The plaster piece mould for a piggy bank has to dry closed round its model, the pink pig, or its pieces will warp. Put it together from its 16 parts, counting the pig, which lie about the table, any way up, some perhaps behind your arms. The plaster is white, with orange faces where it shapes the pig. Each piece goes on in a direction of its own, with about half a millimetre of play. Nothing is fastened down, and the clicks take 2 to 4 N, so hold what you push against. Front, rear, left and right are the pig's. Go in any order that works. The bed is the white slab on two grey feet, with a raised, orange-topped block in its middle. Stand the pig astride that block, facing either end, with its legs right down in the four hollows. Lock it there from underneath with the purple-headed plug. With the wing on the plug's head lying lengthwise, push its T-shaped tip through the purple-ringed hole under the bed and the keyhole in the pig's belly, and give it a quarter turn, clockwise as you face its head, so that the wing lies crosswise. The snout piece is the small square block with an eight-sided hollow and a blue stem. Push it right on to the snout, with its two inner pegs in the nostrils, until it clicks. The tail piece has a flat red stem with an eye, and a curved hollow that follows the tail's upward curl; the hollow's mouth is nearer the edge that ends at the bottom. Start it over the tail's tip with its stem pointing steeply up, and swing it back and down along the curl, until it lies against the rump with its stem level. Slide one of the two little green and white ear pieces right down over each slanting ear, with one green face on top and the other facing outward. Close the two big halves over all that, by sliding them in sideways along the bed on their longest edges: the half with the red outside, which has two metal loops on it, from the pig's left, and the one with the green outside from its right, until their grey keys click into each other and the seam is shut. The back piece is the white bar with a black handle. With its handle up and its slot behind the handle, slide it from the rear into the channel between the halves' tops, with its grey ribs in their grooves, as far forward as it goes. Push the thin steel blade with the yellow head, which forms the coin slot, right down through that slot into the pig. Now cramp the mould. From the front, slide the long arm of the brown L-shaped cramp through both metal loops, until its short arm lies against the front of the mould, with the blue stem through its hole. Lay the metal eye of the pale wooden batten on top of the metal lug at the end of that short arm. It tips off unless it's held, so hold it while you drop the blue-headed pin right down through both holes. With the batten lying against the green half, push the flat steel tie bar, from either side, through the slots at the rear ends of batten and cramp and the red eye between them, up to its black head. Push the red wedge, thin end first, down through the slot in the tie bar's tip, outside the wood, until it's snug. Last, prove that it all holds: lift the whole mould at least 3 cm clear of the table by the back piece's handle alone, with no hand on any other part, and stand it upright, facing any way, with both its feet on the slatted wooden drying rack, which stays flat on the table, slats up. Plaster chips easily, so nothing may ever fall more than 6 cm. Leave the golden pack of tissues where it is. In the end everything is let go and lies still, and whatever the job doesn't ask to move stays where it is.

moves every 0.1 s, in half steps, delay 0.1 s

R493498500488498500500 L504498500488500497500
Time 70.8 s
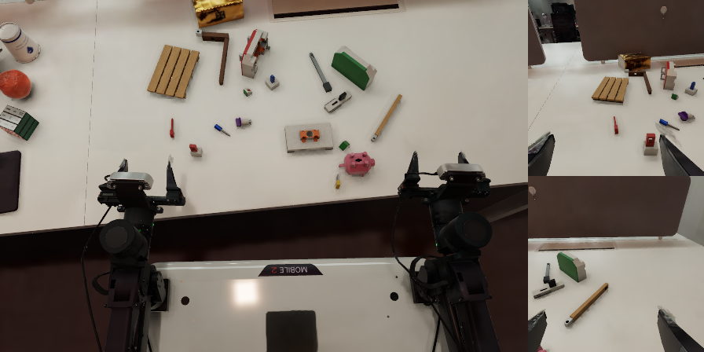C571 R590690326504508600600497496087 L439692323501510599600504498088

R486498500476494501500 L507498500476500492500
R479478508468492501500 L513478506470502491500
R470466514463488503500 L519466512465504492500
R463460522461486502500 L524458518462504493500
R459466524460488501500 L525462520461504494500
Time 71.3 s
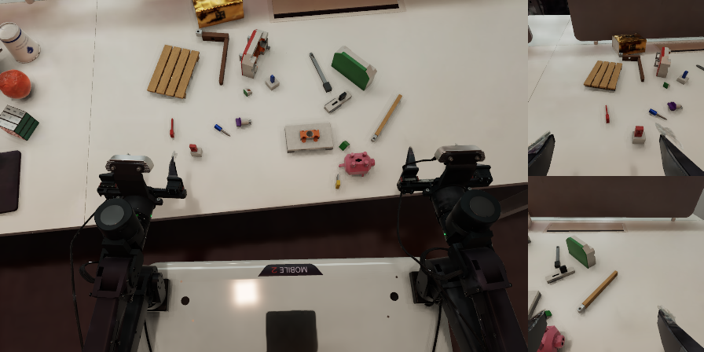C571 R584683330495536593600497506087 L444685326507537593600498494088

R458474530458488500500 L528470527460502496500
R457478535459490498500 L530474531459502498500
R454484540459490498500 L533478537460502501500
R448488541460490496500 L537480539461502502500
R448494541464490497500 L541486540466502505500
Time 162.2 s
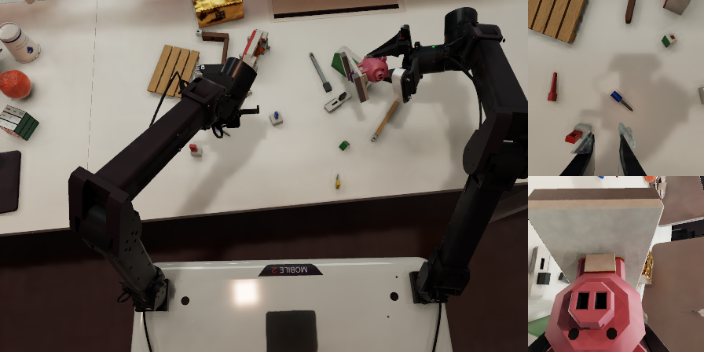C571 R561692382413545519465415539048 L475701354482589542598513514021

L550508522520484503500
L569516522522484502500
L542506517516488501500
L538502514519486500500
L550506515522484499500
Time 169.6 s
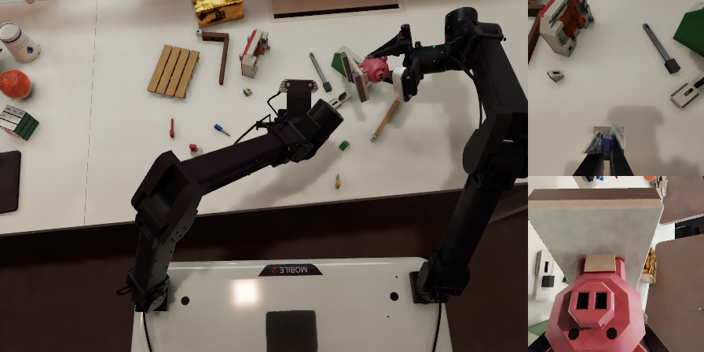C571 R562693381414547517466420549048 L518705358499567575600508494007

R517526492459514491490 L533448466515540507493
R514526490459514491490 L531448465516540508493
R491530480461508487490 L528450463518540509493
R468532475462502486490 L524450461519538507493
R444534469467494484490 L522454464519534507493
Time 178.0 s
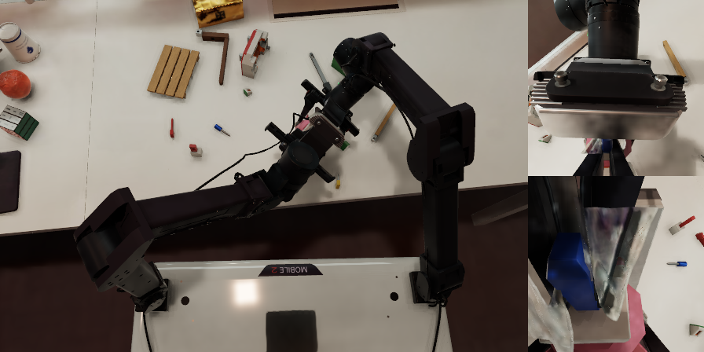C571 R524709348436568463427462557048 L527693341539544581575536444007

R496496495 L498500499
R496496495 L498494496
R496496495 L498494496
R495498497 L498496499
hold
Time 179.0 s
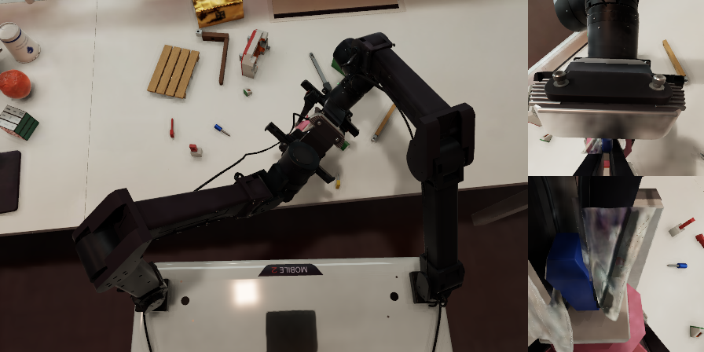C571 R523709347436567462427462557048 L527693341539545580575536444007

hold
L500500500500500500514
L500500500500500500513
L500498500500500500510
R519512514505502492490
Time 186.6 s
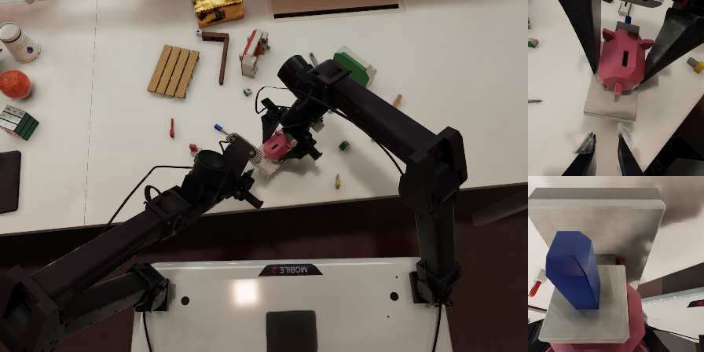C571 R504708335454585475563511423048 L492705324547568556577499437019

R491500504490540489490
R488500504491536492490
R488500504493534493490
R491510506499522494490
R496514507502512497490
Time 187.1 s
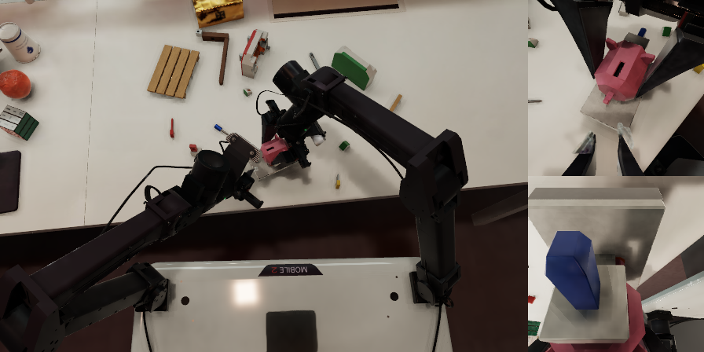C571 R502710333454586478541498409048 L492705324547568556577499437019

R497516508504506498490
R497514508506506499490
R497516508506504499490
R497516508506504499490
R496514510506504499490
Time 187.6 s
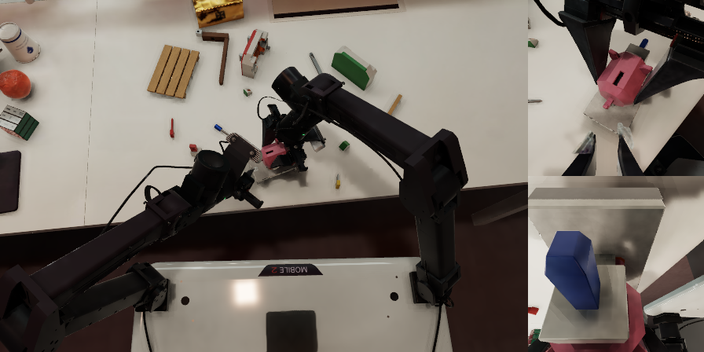C571 R502713333454586478537496407048 L492705324547568556577499437019

R497512508
R497508508
R497504508
R499504509506500499490
R499504509506500499490
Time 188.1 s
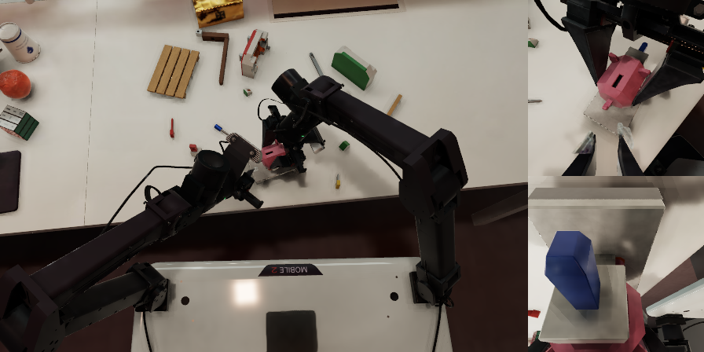C571 R502714333454586479535496406048 L492705324547568556577499437019

R499502506
R500502504
hold
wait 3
R499506502
R499512502502498501490
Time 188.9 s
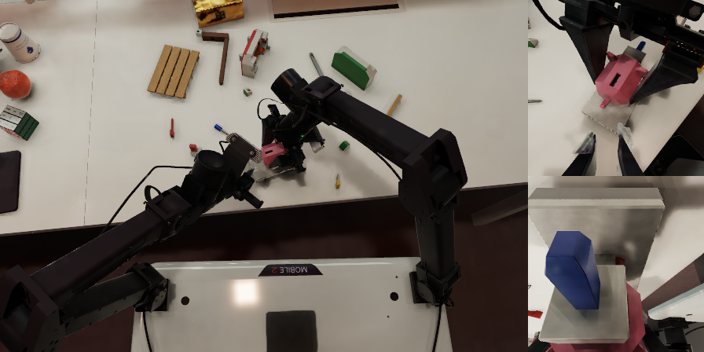C571 R502715334455587481535498406048 L492705324547568556577499437019

R499510502
R500508500
R501508498
R501506498
hold
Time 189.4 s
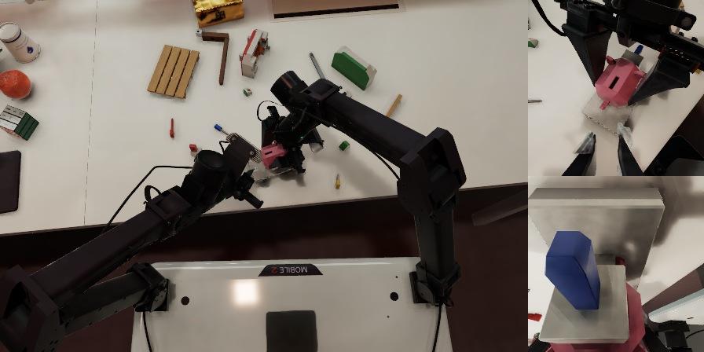C571 R502717334455587481536498407048 L492705324547568556577499437019

hold
hold
R500500500500500500514
R500500500500500500514
R501500498500500500512
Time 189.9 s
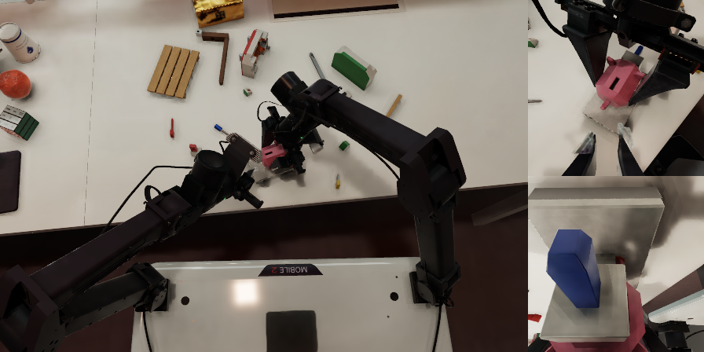C571 R502717334454587481536499407059 L492705324547568556577499437019

hold
hold
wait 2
R507490500
R513480501
R521462508
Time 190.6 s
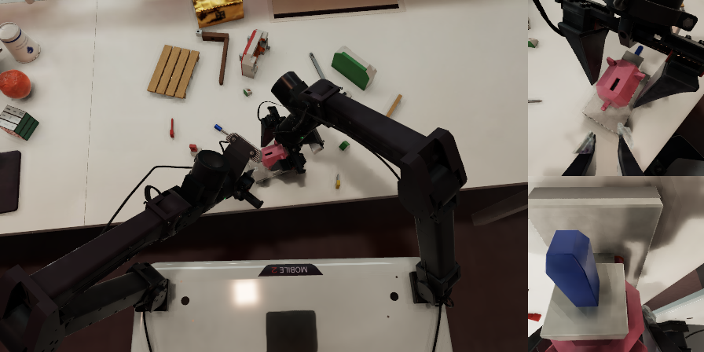C571 R503716334454587481536498407060 L492705324547568556577499437019

R527450514
R518464509
R509486501
R502502497
hold
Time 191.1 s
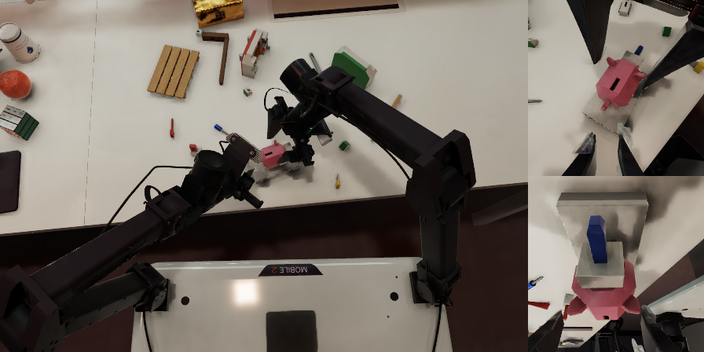C571 R506709336454587481535499407060 L492705324547568556577499437019

hold
L491508504499504513514
L484516507499510525514
L476520516497514538509
L473520521494514543500
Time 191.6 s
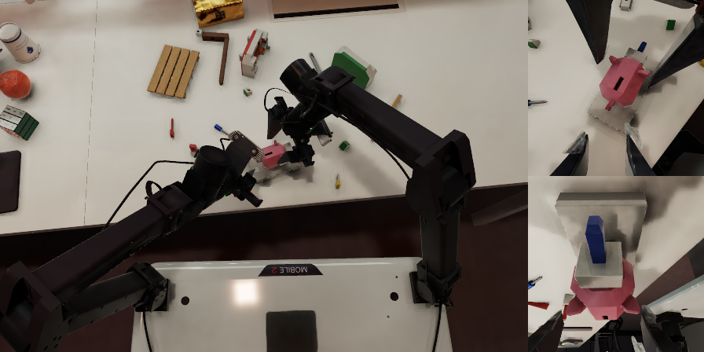C571 R506709336454587481536499407060 L491706326541574554574508433033

L469516523493516545500
L467518519490518546500
L465520518489520545500
L466520517487522544500
L463518514485522543500
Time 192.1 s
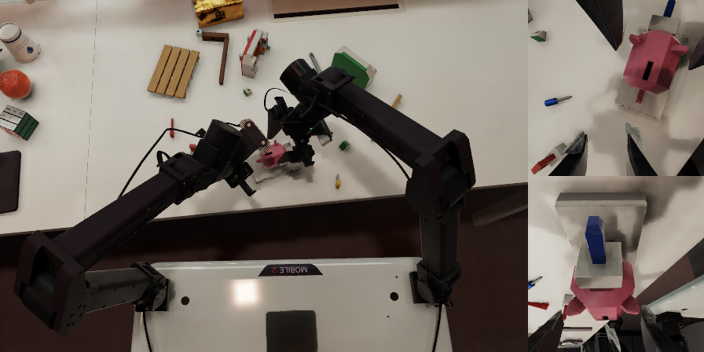C571 R506709336454587481536498407060 L485708332522587545559525423033

L462516512483522542500
L460516511482524540500
L461516509480526539500
L460514508478526536500
L459512505476526535500
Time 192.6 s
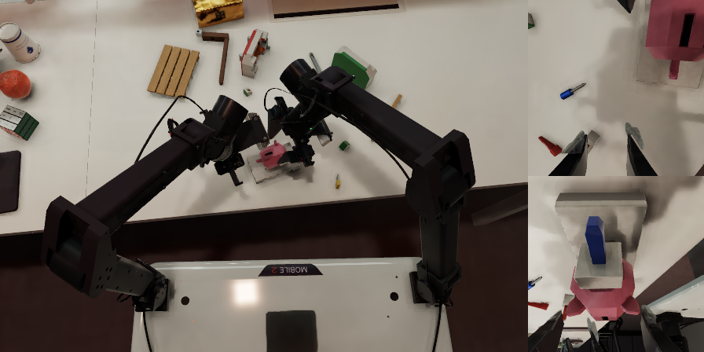C571 R506709336454587481536498407060 L477710338501595531533528410033

L459512505474526533500
L460512503474526533500
L458510502474526531500
L458508500472528530500
L458510502471528527500
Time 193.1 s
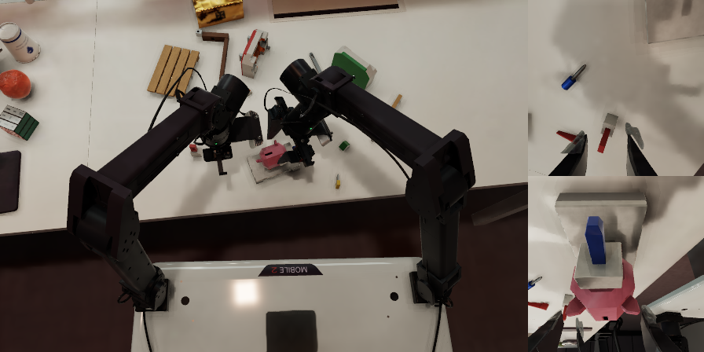C571 R506709336454587481536498407060 L469711342484598515510517402033

L460512503471526524500
L466520498477520518500
L473524490483512513500
L479524489487508509500
L481522488489506507500
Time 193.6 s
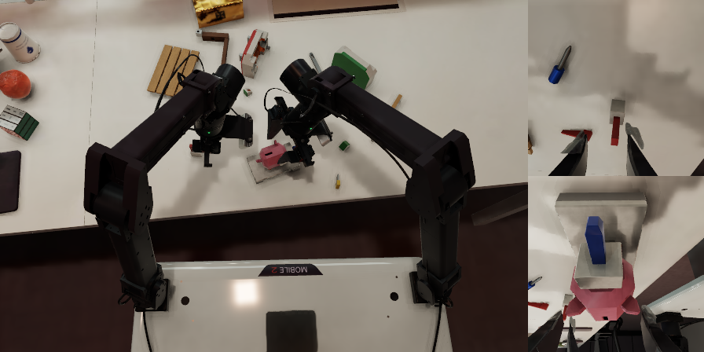C571 R506709336454587481536498407060 L464715344477597507498507400033

L485520490490504505500
L485518490491504506500
L486518489492504505500
L486518489491504506500
L487514490492502505500
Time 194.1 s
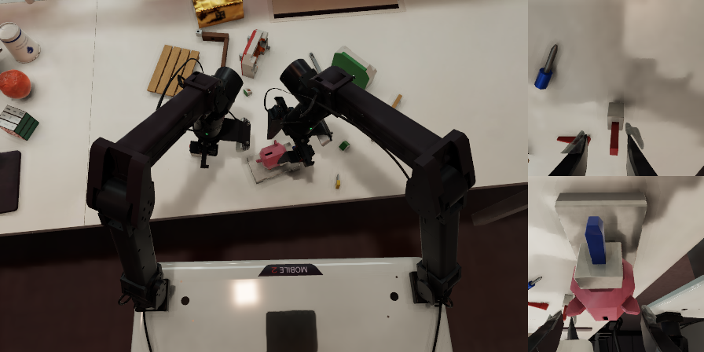C571 R506709336454587481536498407060 L462718344475597504496503400033

L490508489492502505500
L493504489495502504500
L493504489495502504500
L493504489495500504500
L493502489493500503500
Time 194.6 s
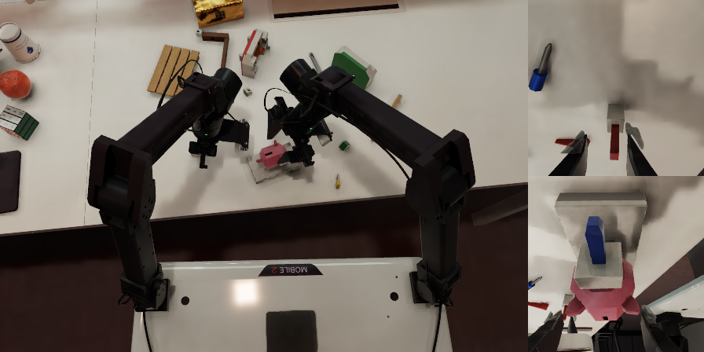C571 R506709336454587481536498407060 L462719344474597504495503400033

L495502490
L497502493
hold
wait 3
L494514501
L489526503
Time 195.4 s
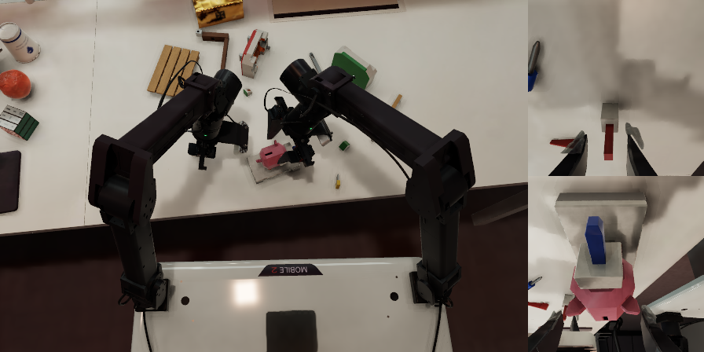C571 R506709336454587481536498407060 L460721343473596501495500400033

L489532503
L495520504
L496516502
L497516501
L496518500
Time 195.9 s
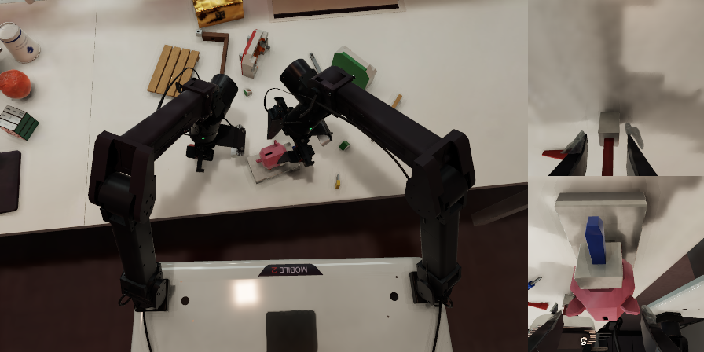C571 R506709336454587481536498407060 L459725343473596501495500400033

L497518501
L496518500
L496516500
L497512501
L499508502
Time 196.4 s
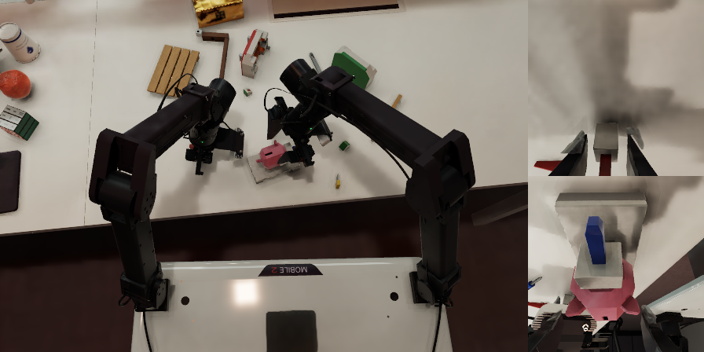C571 R506709336454587481536498407060 L458729343473596501495500400033

L500504500
hold
hold
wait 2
L500500500500500500466
L500500500500500500466
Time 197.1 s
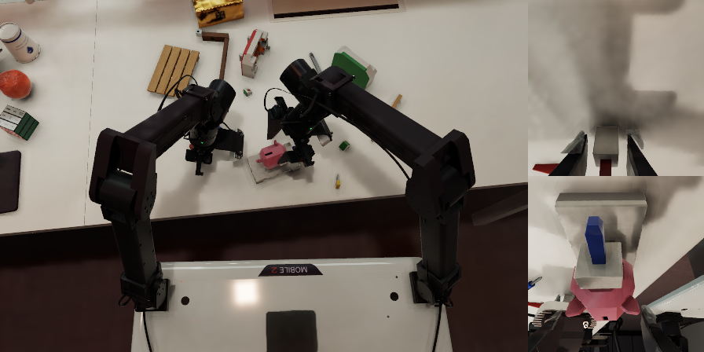C571 R506709336454587481536498407060 L458729343473596501495500400019

L500500500500500500480
L500500500500500500483
L500500500500500500483
L500500500500500500483
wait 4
R497500501510492499500
R494500501520486498500
R490500496530478497500
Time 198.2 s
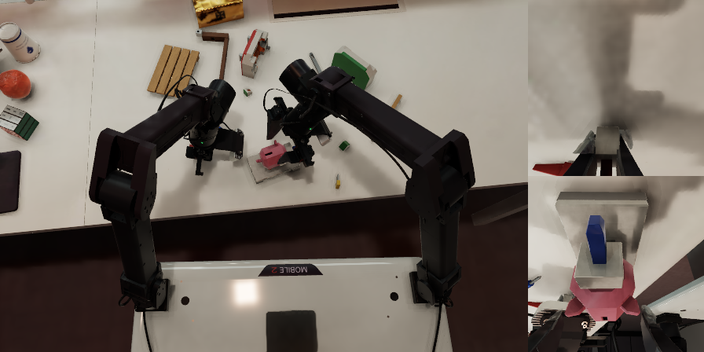C571 R505710335456588482539501408060 L458729343473596501495500400018

R487494490534474498500
R486492489536472499500
R487492490537472497500
R489492491539472498500
R487490490539472498500
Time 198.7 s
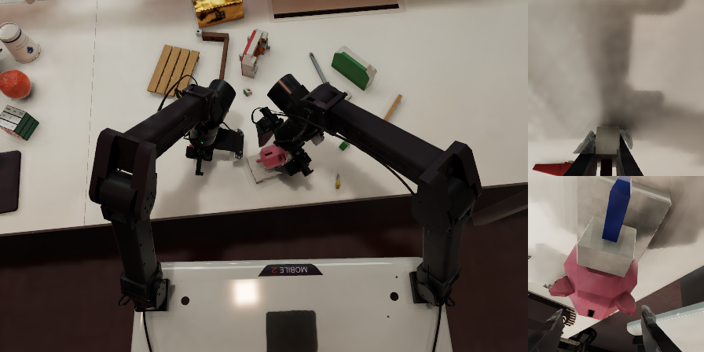C571 R502710330460592496561523424060 L458729343473596501495500400018

R486488492539472498500
R488486493539472498500
R488486493539472498500
R487484494539474498500
R487486494539474498500
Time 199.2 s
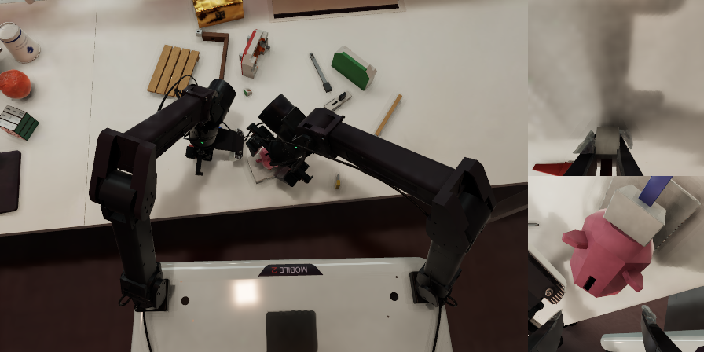C571 R499709326461592509575537446060 L458729343473596501495500400018

R487484494540474499500
R486486496540474499500
R486486496540476499500
R485488498542476500500
R487488499542476500500
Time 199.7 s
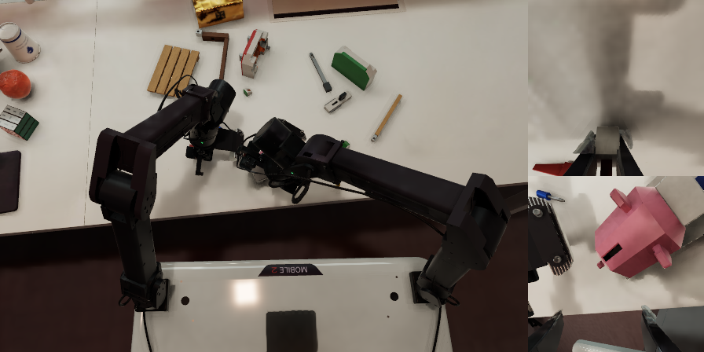C571 R497708322459588524585547475060 L458729343473596501495500400018

R484488499542478500500
R484488499542478500500
R486490500544478501500
R487492501544480501500
R487494501544482501500
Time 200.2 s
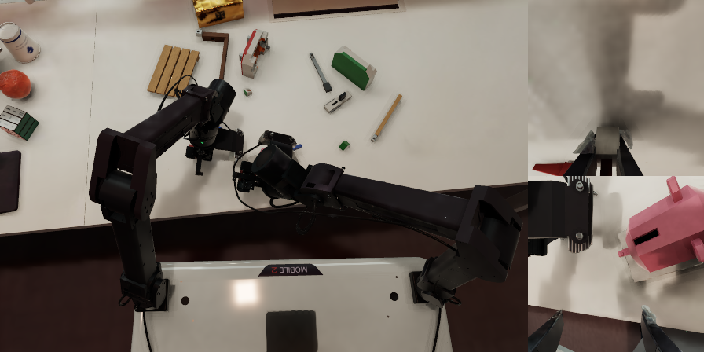C571 R494709318454580539588548506060 L458729343473596501495500400018

R487494499546482503500
R489494498547482501500 L504480498499496497490
R493494500547484501500 L506462494499492497490
R497496501544486501500 L530448493506484487490
R503498499540488504500 L552446492511480479490
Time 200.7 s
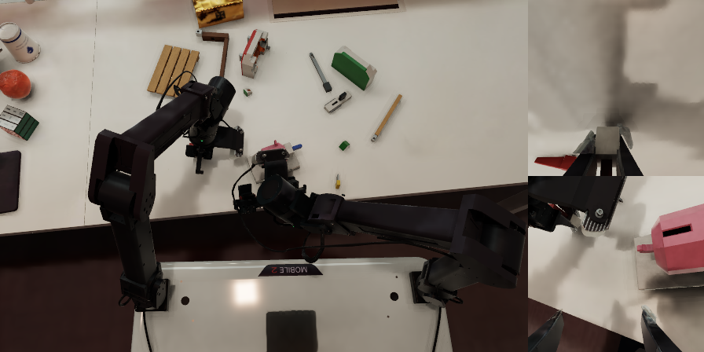C571 R493713315448567553585539534060 L459724342475597501499501400018

R502494501533492504500 L555456494511482479490
R507492500534494502500 L560464490509480475490
R513496494535492501500 L566468485508476472490
R514496497529494499500 L558476487506480475490
R515492498529496502500 L557476484506480475490
